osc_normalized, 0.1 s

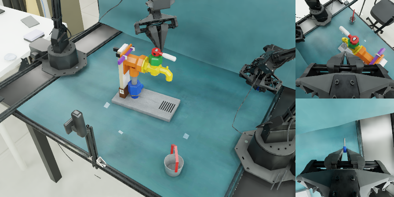R 266 -346 63, 50 -3 -86, -15 -99 -5, 11. L 60 -4 239, -41 -50 -76, -77 64 0, 0. Camera -682 -439 796, 61 40 -69, 55 -84 0

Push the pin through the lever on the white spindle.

[-0.036, 0.017, 0.029, 0.020, -0.003, 0.003, 1.00, 0.000, 0.000, 0.000, 0.000, 0.000, 0.000, 1.00]
